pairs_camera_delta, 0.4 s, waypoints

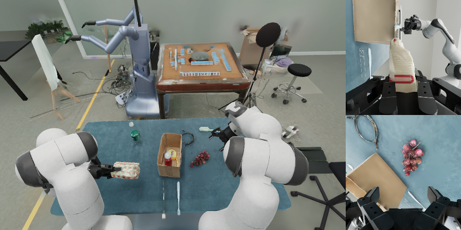R 261 182 1073, -60 62 50, 65 74 -14, 85. L -292 306 944, 100 -4 3, 0 -70 -71, 25. Camera 1086, -3 -69 -72

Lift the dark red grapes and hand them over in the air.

R: position x=+3 y=-4 z=+33 rotation rx=-6.1 ry=+7.8 rz=-7.7 grip=+1 | L: position x=-35 y=+40 z=+46 rotation rx=+0.2 ry=-6.7 rz=+8.1 grip=-1
